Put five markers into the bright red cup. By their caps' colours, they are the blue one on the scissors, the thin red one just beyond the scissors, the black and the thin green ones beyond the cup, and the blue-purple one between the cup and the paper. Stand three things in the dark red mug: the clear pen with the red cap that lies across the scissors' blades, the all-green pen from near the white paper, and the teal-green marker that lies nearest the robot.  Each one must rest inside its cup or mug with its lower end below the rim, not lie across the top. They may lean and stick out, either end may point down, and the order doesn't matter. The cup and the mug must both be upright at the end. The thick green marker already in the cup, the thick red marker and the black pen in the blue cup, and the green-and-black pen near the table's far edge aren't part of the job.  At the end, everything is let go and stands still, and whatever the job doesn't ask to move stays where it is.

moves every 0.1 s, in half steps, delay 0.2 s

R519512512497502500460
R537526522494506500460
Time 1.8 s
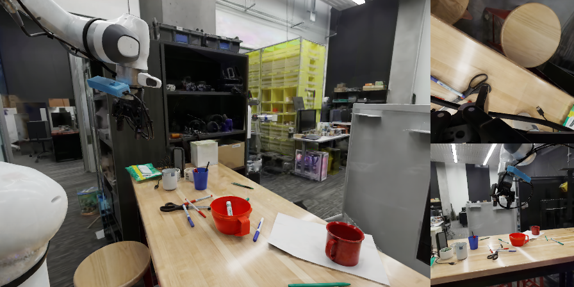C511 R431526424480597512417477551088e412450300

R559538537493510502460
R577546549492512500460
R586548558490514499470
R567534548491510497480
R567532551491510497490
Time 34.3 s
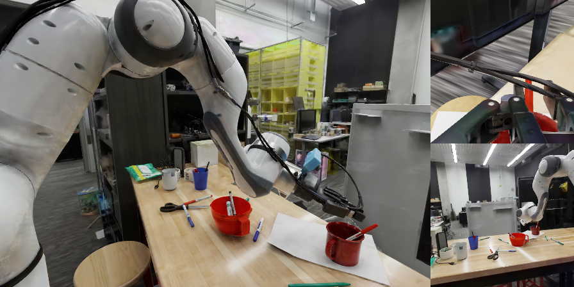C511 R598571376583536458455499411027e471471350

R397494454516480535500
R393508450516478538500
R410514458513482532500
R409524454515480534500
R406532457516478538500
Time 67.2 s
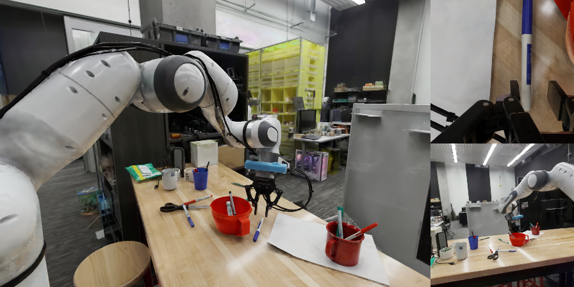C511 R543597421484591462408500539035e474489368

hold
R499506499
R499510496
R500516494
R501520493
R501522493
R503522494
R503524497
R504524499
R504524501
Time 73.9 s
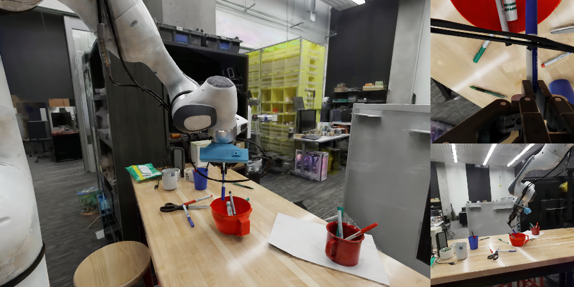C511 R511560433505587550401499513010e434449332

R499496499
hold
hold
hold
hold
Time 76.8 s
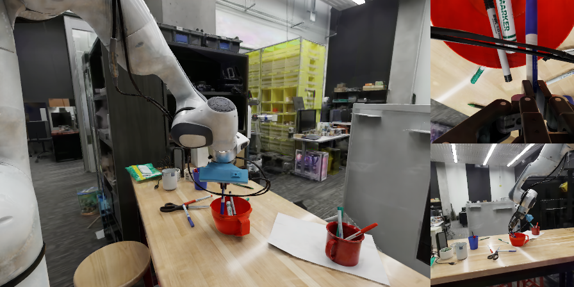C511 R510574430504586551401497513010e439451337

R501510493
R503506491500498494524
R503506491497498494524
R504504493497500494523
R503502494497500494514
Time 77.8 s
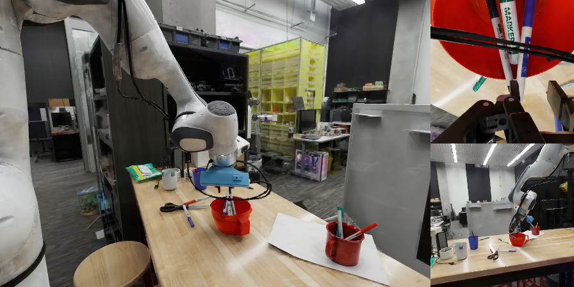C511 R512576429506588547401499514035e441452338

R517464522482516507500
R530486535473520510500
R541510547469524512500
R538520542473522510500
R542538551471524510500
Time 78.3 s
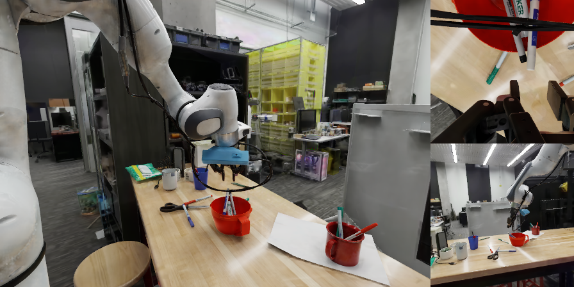C511 R516568435509593535403501523035e441452339

R545550554465526513500
R551558560461528515500
R556564565459530516500
R558572564459532516500
R558576561459532516500
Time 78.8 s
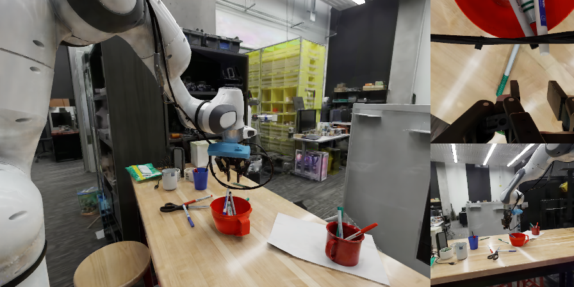C511 R521574444505599516407499536035e451459350

R550560546468524511500
R546556539472522509500
R540550527473520508500
R534544522475518506500
R533538518477516506500
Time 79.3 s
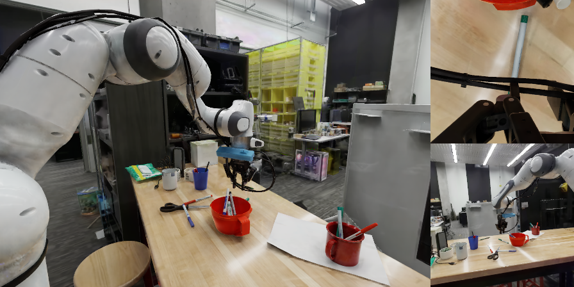C511 R527586453496600499412497548035e461474366

R529530514480514503500
R524526507483512503500
R520520502486510500500
R518516498486510500500
R515514495486510500500
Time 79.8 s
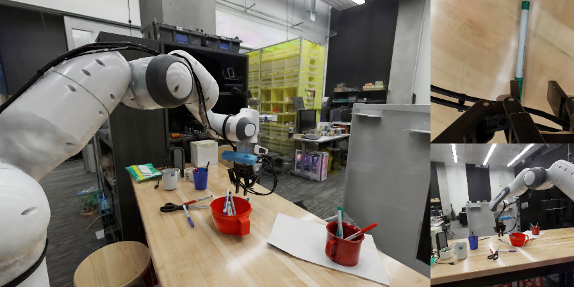C511 R530594458489599490416497554035e466488374

R514514494486510500500
R513514493489510500500
R513510493490508499500
R510502490490508499500
R508496489491506497500
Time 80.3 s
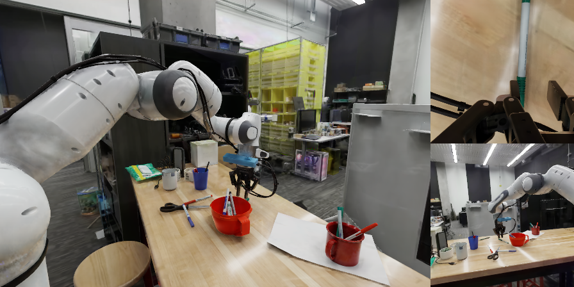C511 R531597459487598487417497556035e468494377

R508494489491506497500
R507492487491506497500
R507494487491506497500
R508496489493504499500
R507498493
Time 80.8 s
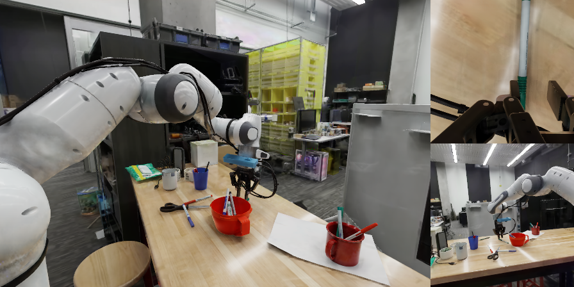C511 R531598459487598486418497557035e469496377

R504500496
hold
hold
hold
hold
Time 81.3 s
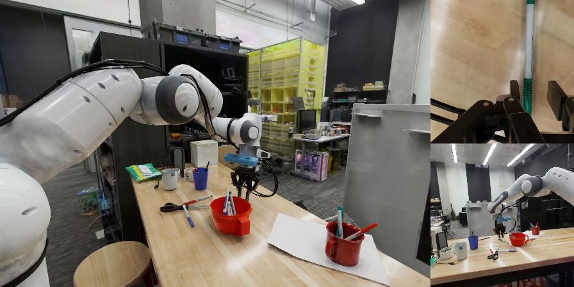C511 R532598457487598483419500559035e469497378

hold
R497504497
R496510496
R497514494
R496518493
R496520493
R497520494
R499522496
R500522497
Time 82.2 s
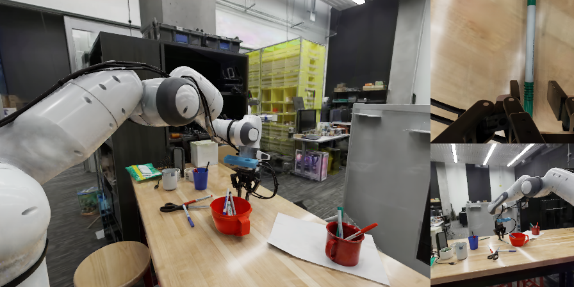C511 R532600457487597482419500559035e469498378

R501520499
R501520501
R503520503506500497500
R503520503506500497500
R503520503506500497500
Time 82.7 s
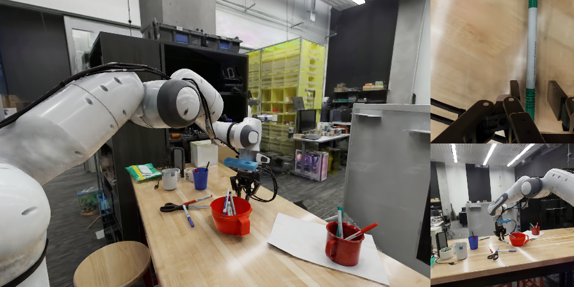C511 R531602456486597481419500559035e469499378

R503520503506500497500
R503520503506500497500
R503520503506500497500
R500500500500500500500
hold
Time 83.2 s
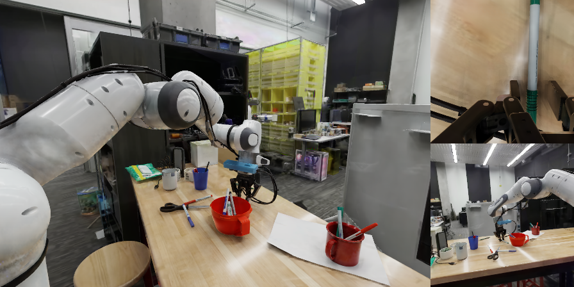C511 R531605456486597481419500559035e470500379

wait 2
R500500500500500500466
R500500500500500500466
R500500500500500500469
R499502499500500500480
R499502499500500500489
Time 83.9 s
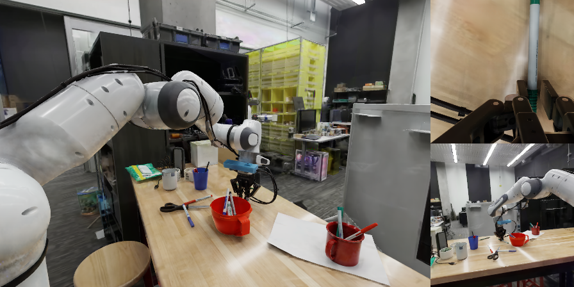C511 R531604456486597481419500559021e470500379

R499502499500500500489
R497478509506496497489
R496456518510492493490
R492416534521482487490
R485380547531474482490
R475360540536468479490
R468354525538464481490
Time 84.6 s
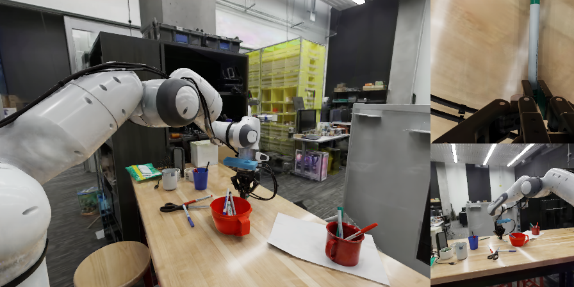C511 R532600460491598485418501557012e468496378

R462360502539462482490
R460368484539462482490
R457380461542462485490
R454386444544462486490
R449396420544464489490
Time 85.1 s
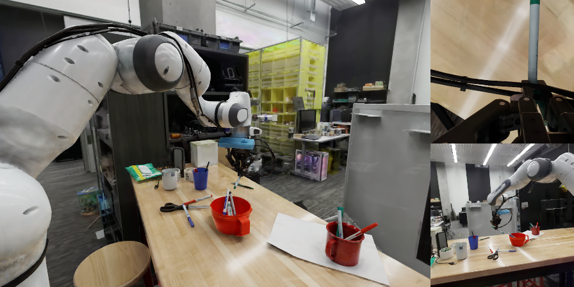C511 R531575469504600508408501540012e461477368

R449404403545464491490
R448422389544466489490
R452436382541468489490
R461456393534476488490
R465472392531478488490
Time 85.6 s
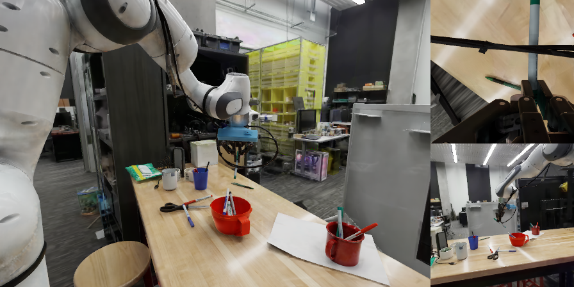C511 R525557460504594535402497520012e452460350

R468482392532478489490
R474488397529480490490
R481502399528482488490
R484512407525484488490
R484520418522486491490
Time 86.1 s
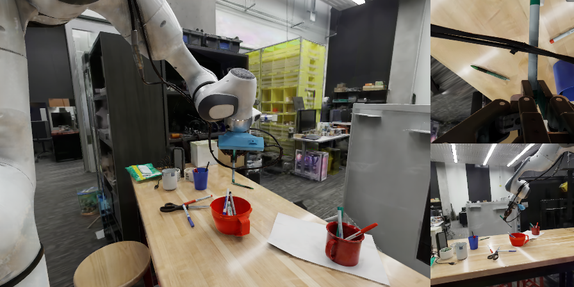C511 R520553446499586551400495506012e443452338

R486520428518488493490
R487514438515490493490
R489504454511492494490
R491504463511494494490
R492504470510494496490
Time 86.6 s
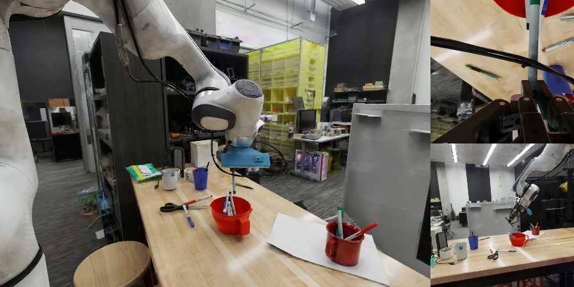C511 R519558434496579562400497497012e440451334

R494506472510496496490
R497508472510496496490
R499510472510496496490
R499512472510496496490
R502512474508498497490
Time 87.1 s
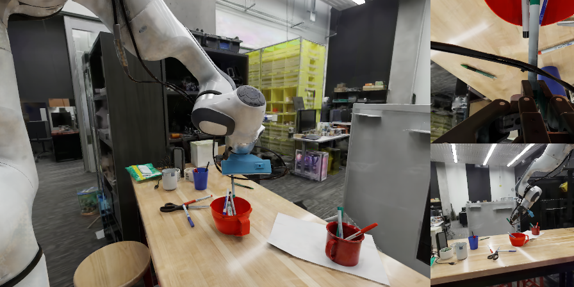C511 R518560431494576564400498493012e440450333

R504508479506498497490
R502506483
R503502486504500496490
R503502486504500496490
R503502486504500496490
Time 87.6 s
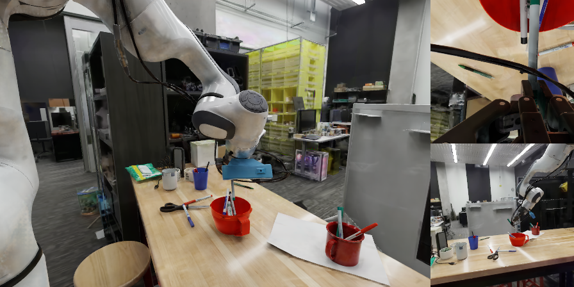C511 R517562430493575566400498492012e441451333

R503502486504500496490
R504502484
R504500487
R501496493
R499494496
R497494500
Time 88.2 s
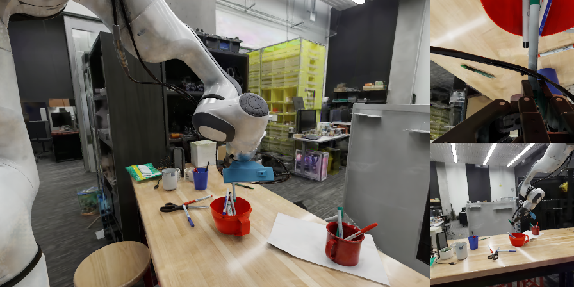C511 R518563428493574567400499491012e441451333

R497494500
R497496500
hold
hold
hold
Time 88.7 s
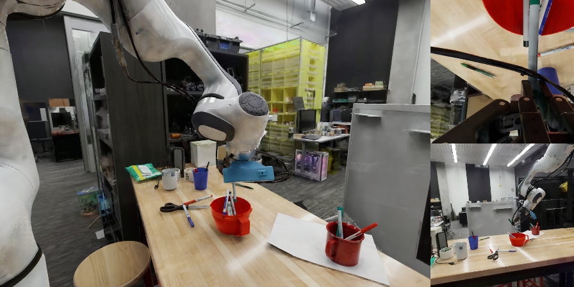C511 R518562428494574567400500491012e440450332

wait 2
R500524497
R501548493500502500490
R501568487
R507584484
R514582486
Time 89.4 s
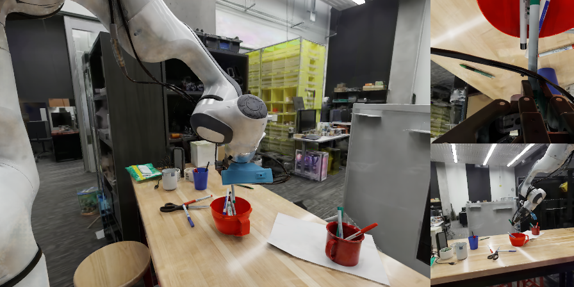C511 R517564427494573568400499492012e441450332

R518574487
R520556491
R520542494
R520528497
R521522498
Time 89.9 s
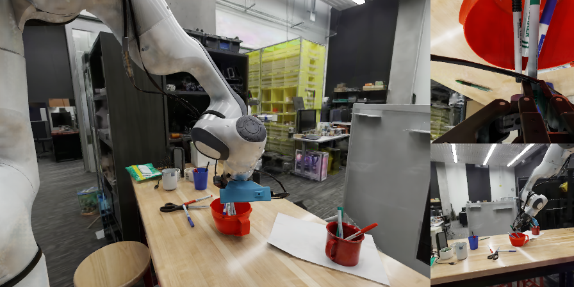C511 R516575425493573568400498492012e445452335

R521520498497502497523
R521520498497502497523
R520516500497502497522
R521514501497502497512
R515492495490500496500
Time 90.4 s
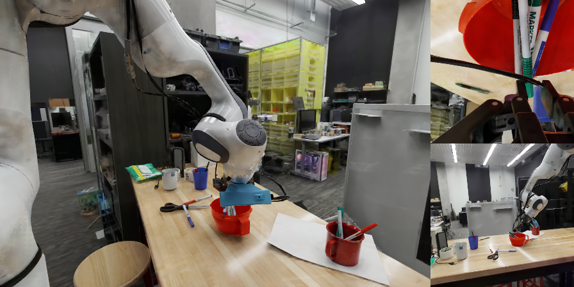C511 R516577424493573568400498492027e446453336

R508472491482498496500
R483452495469494495500
R456434502457492492500
R432440515450492491500
R416456521449494490500
